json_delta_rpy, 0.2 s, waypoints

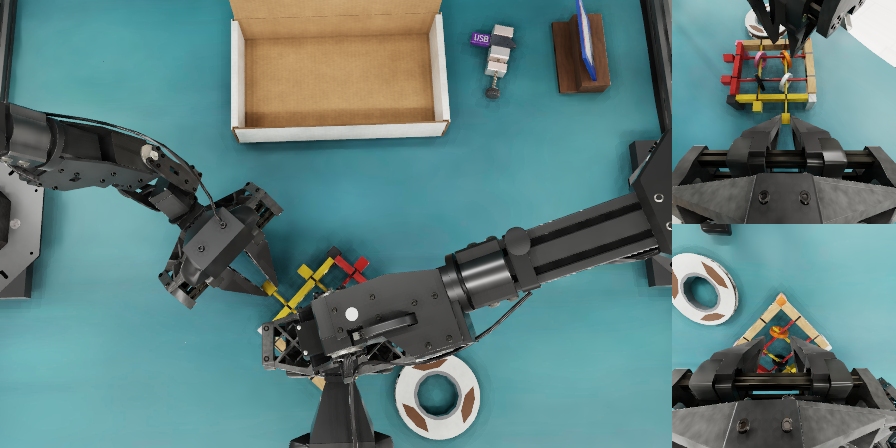R -162 3 67, -10 0 -100, -2 100 0, 36. L -81 90 39, -51 -55 -66, -73 68 -1, 11. Camera -166 4 766, 21 0 -98, -2 -100 0

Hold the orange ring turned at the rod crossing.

{"right": {"position": {"x": -22.0, "y": -22.1, "z": 6.5}, "rotation": {"roll": 7.0, "pitch": 12.1, "yaw": -19.7}, "grip": 0.54}, "left": {"position": {"x": 0.2, "y": 0.1, "z": 1.0}, "rotation": {"roll": -0.1, "pitch": 0.3, "yaw": 0.3}, "grip": 0.00}}
